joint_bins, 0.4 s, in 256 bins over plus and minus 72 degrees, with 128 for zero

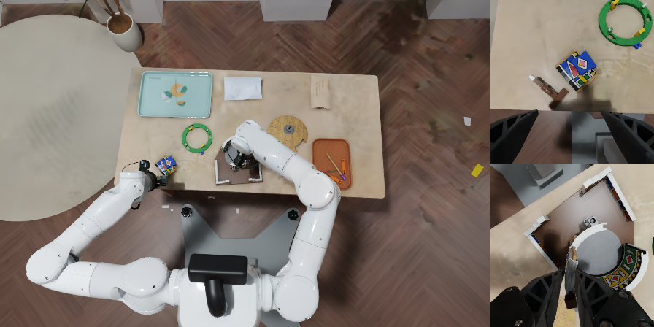R joints 10 -73 -28 -73 13 -9 68, 484 -51 130, 1 0 -100, 49 87 1, 11. L joints 38 -4 -23 -121 -130 43 53, 363 326 130, 31 1 -95, 3 -100 0, 76. Camera 112 -71 1398, 26 2 -97, 5 -100 -1

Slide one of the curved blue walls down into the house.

128 128 128 131 130 126 130 26 128 128 128 128 128 128 128 246
